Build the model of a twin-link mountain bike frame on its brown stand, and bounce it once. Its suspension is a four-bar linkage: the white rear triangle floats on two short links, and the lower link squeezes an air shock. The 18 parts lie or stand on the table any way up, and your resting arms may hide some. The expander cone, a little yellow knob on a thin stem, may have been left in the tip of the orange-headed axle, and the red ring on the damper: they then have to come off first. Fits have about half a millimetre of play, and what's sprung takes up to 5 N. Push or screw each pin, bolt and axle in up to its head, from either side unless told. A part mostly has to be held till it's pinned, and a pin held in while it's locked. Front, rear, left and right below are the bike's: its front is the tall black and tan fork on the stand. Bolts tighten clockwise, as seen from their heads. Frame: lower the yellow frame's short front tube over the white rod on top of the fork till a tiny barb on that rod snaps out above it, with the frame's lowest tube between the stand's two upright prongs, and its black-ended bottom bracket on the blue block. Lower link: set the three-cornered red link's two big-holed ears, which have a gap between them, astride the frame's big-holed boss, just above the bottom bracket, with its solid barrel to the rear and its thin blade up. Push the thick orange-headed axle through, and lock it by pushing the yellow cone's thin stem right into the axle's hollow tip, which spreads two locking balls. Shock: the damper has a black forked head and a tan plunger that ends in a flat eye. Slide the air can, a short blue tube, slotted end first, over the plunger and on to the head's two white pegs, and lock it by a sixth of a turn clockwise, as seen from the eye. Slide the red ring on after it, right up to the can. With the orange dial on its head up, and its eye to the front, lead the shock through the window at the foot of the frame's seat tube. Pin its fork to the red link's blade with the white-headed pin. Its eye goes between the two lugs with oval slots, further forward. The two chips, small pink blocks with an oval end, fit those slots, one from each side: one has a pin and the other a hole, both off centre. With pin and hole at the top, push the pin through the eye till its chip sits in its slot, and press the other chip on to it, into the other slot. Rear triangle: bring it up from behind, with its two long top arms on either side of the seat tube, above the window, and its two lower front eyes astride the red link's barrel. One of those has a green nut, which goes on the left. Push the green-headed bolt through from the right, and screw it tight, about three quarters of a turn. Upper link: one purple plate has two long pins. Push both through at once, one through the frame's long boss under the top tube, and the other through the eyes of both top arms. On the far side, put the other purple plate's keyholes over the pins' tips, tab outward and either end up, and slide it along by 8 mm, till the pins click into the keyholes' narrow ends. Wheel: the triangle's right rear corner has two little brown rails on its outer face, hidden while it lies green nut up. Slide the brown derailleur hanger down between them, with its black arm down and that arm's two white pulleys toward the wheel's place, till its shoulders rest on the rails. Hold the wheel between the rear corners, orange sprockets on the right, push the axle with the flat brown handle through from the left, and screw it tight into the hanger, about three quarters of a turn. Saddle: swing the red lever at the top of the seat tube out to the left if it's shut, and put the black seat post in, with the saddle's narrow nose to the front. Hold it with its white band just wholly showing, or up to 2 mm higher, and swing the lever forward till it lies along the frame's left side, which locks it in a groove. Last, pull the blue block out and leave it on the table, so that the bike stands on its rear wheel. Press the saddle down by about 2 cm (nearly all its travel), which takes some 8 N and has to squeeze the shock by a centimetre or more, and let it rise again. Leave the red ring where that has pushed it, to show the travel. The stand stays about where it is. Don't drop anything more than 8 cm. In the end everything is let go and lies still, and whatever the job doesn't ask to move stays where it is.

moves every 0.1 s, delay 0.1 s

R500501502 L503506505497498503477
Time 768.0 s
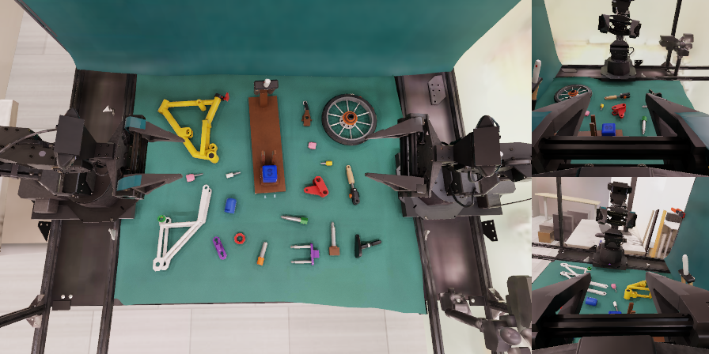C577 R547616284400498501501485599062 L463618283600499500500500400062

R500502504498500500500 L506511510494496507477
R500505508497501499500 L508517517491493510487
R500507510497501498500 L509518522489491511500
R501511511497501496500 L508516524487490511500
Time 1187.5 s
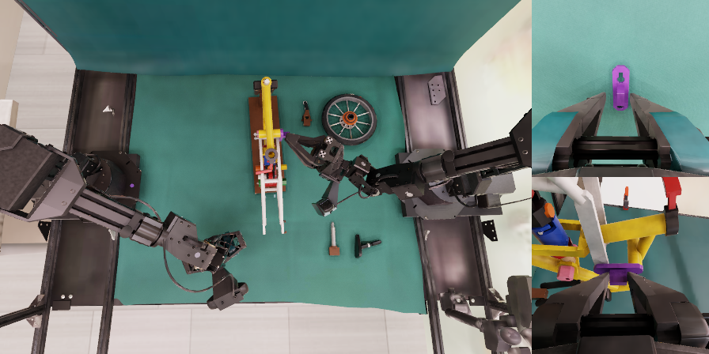C577 R512636301411493546500401485019 L471691239501600500409501458026

L496509504
L496508504
L496506504
L496504504
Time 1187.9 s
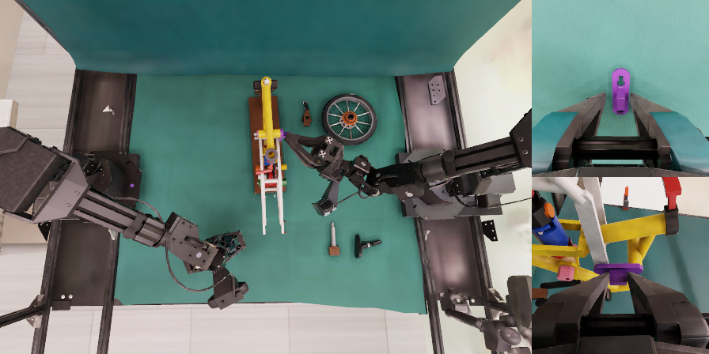C577 R512636301411493546500401485019 L471692239501600500409501458026

L496503504
L496503504
L496503504
L497502503
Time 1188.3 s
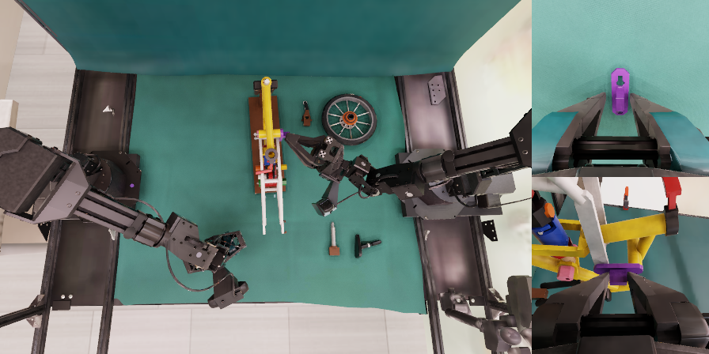C577 R512636301411493546500401485019 L471693239500600501410500457026

L498501502
hold
hold
hold
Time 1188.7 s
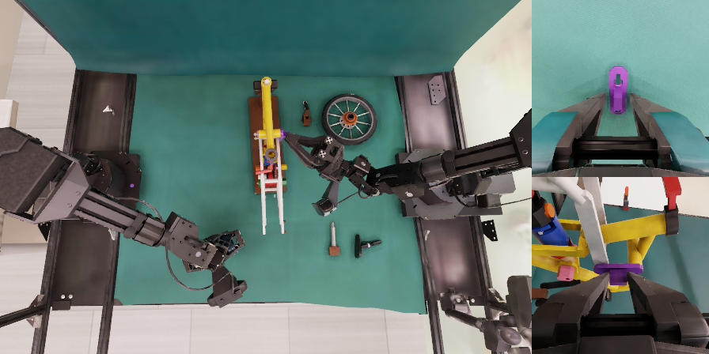C577 R512636301411493546500401485019 L470693240500600501410500457026

hold
L500499500500500500474
L501499500500500501474
L500500500500500501487
L501499500500500500493
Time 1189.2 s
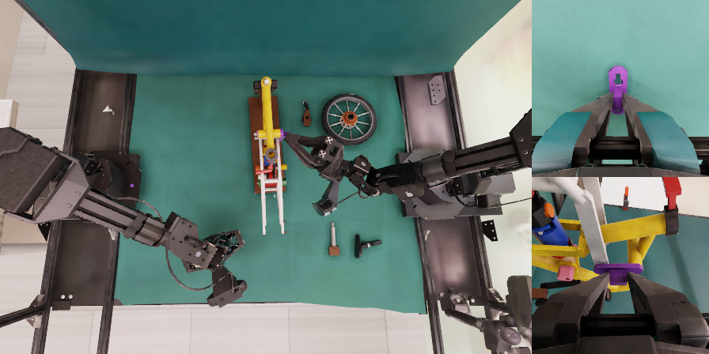C577 R512636301411493546500401485019 L470694240499600501410500457008

L501499499500500500493
L501499499500500500493
hold
L502500499
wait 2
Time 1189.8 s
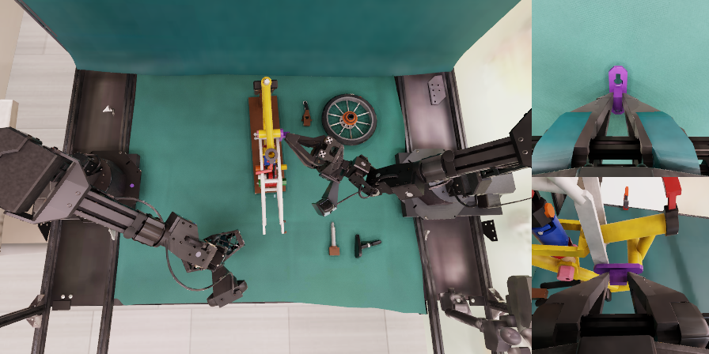C577 R512636301411493546500401485019 L470693240499600501410500457008

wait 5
L500491501
L500482500
L503466501498498498493
L507453502495496495493
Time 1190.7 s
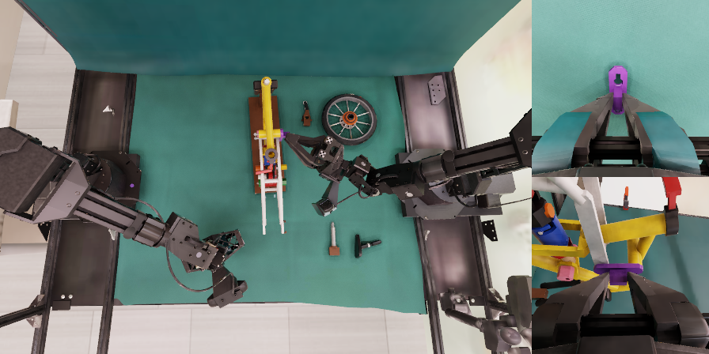C577 R512636301411493546500401485019 L469691240497600502410499457008

L512449505491491491493
L515451509489488489493
L515454512487486488493
L514456514487485488493
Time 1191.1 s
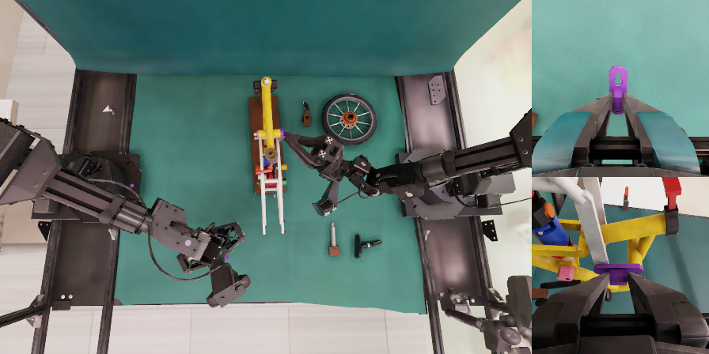C577 R512636301411493546500401485019 L474676241507599493415502448008

L511458516487485489493
L510458518488485489493
L507467524490483491493
L505476530493480493493
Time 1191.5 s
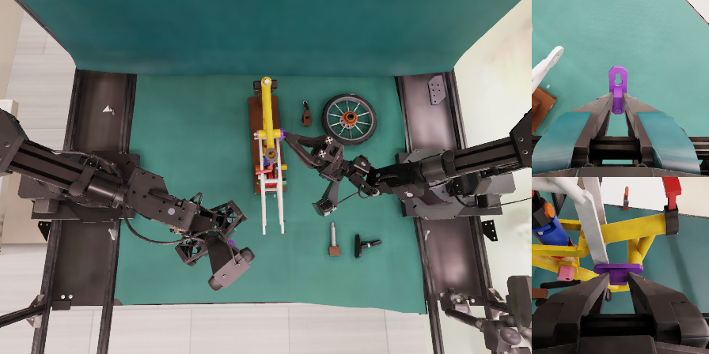C577 R512636301411493546500401485019 L479661248524595481428504431008

L502485535495479495493
L501489537496479496493
L499492538496479497493
L499492538496479497493
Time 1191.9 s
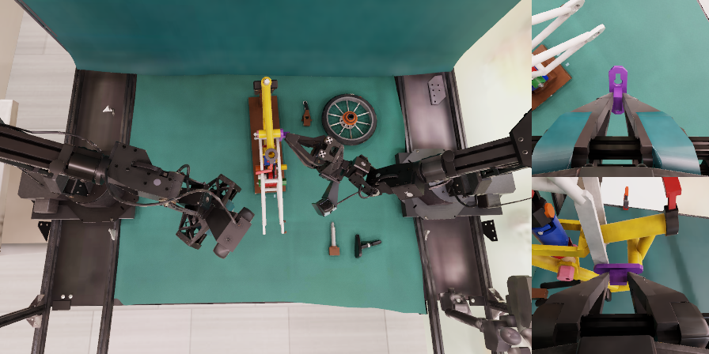C577 R512636301411493546500401485019 L480657258532593482446503416008

L497492538496479497493
L496492537496479497493
L494494537497479497493
L494494537497479497493
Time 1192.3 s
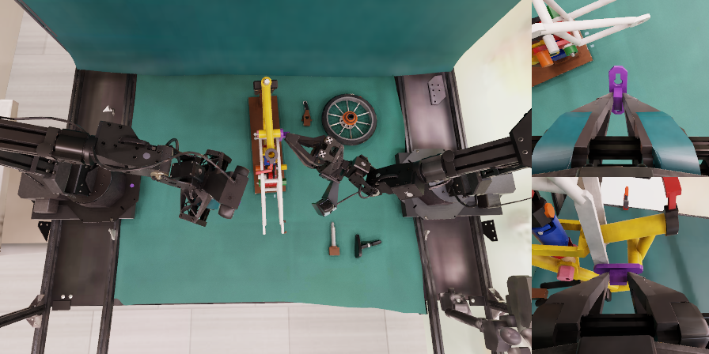C577 R512636301411493546500401485019 L479653272539591488473499404008

L492494536497479496493
L491495536497479496493
L490495535496479496493
L489496535496480496493
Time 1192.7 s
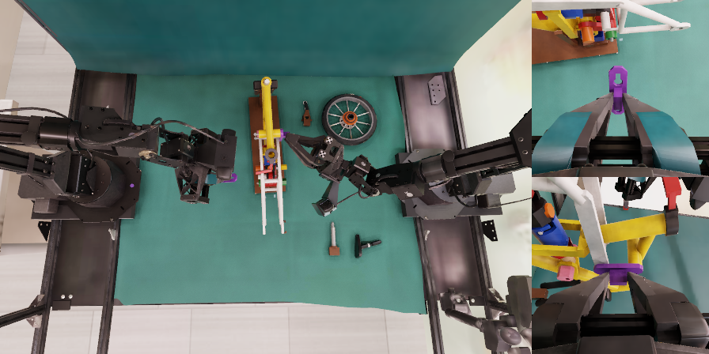C577 R512636301411493546500401485019 L477651284545589495499494400008

L488496534497480496493
L487497533497479496493
L486498532497480495493
L487498532497480494493
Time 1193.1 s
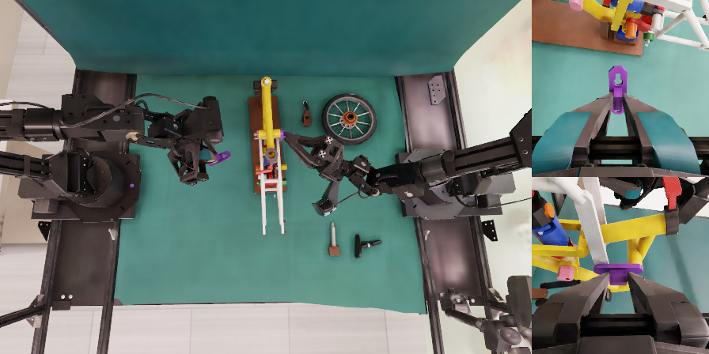C577 R512636301411493546500401485019 L473649295550586503524489404008

L500502525500487489493
L512507518504494485493
L520509511507499482493
L521508508509502481493
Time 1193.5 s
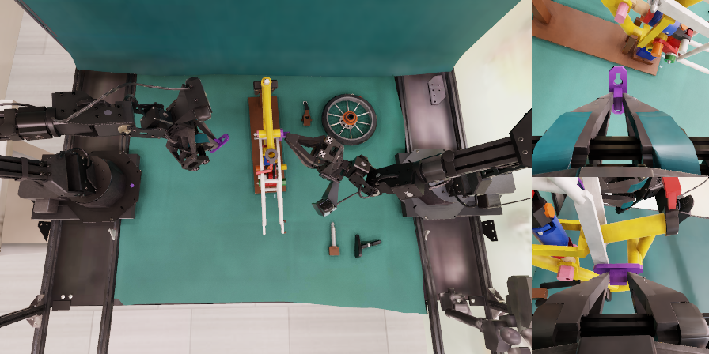C577 R512636301411493546500401485019 L475649303564576511533486407008

L519508506510502481493
L516507507511501482493
L513505505512501483493
L510503504512501483493
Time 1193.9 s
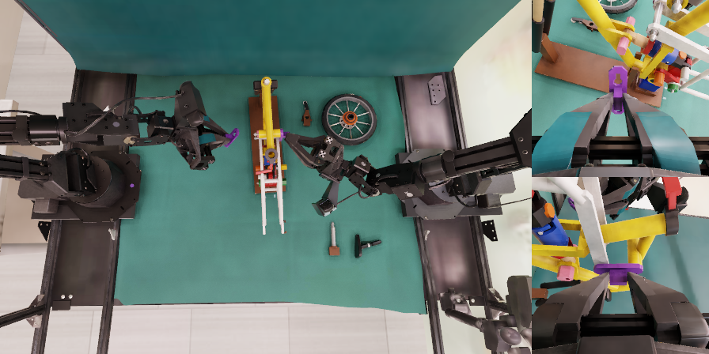C577 R512636301411493546500401485019 L481650306578560519531490405008

L505501504513500483493
L502500505513499483493
L497498506512497483493
L494496506513497484493
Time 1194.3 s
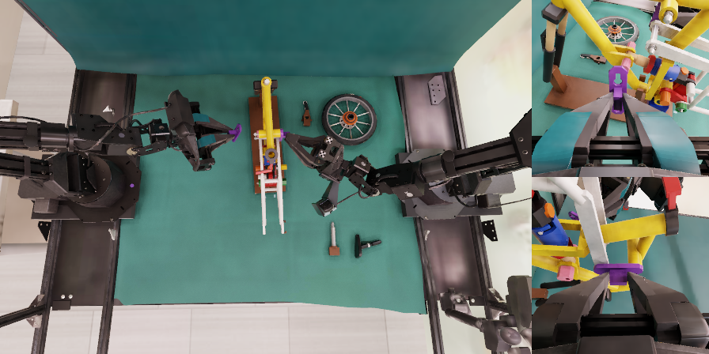C577 R512636301411493546500401485019 L483648308590535528530499405008

L494491502513500485493
L496488498513503485493
L502485490511509488493
L508482483510514489493
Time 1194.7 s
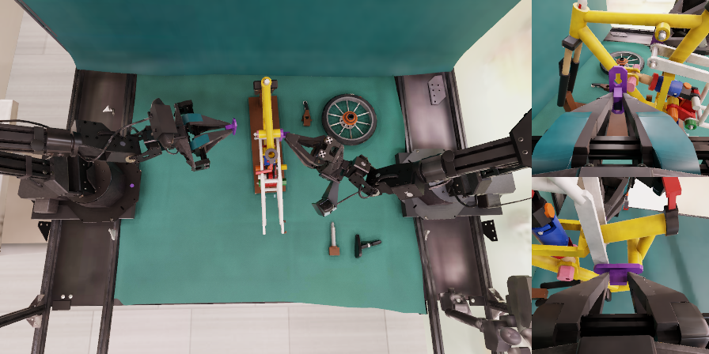C577 R512636301411493546500401485019 L482642309594515530529506405008

L510485480508517492493
L511486479507518494493
L512491486505512497493
L511497493504506499493
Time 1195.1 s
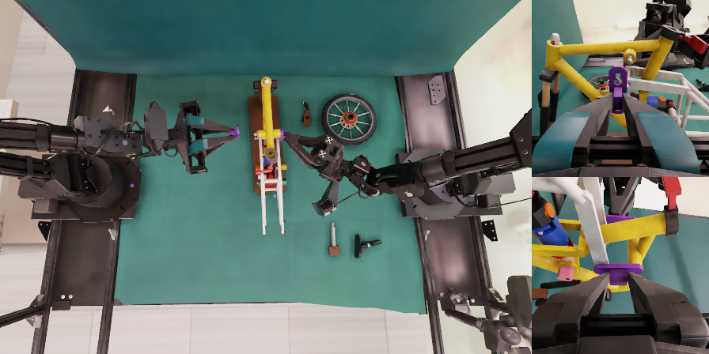C577 R512636301411493546500401485019 L486636302599503511510512401008

L511500496502503499493
L510500497
L510500498500502499493
L510500497
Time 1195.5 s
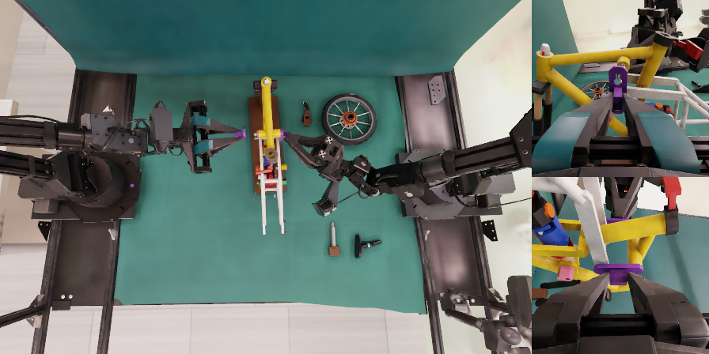C577 R512636301411493546500401485019 L489636301600502509509513401008

L508500496
L505500496
L502501497
L501502498
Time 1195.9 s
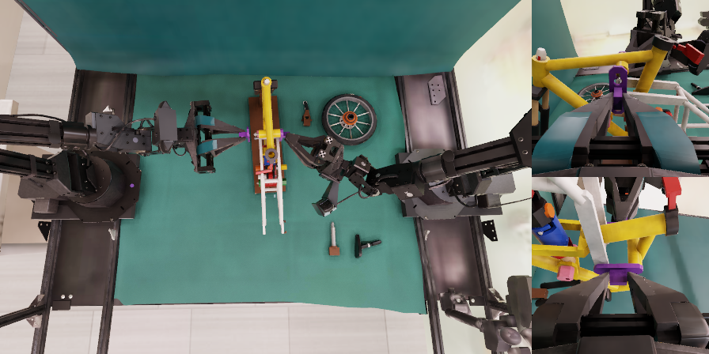C577 R512636301411493546500401485019 L491635301600501508508513401008

L501502498
L501501498
hold
hold
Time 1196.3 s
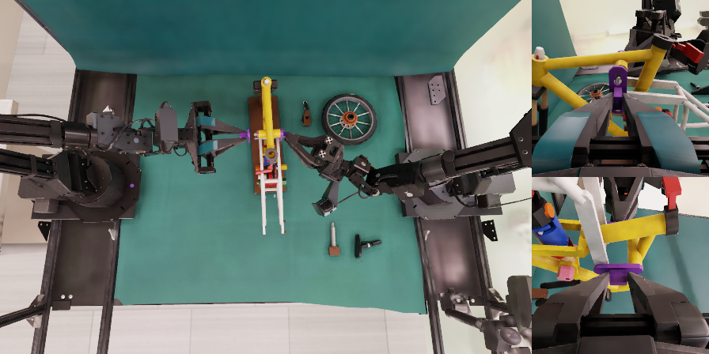C577 R512636301411493546500401485019 L491636301600501508508513401008

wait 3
L500500500501501500493
L500500499
L502500500
L503500502
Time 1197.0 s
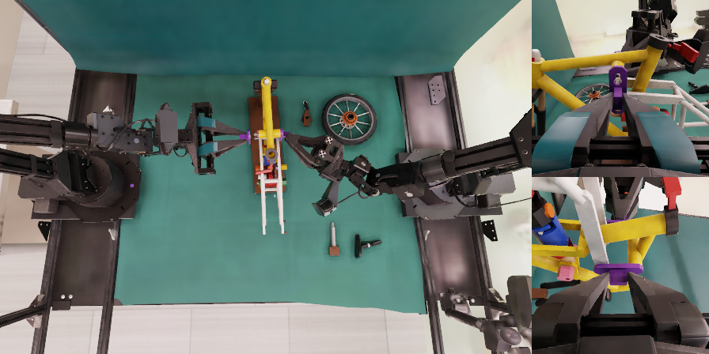C577 R512636301411493546500401485019 L491635300600501506506514401008

L503499502
L502499501
L502500501
L502500501
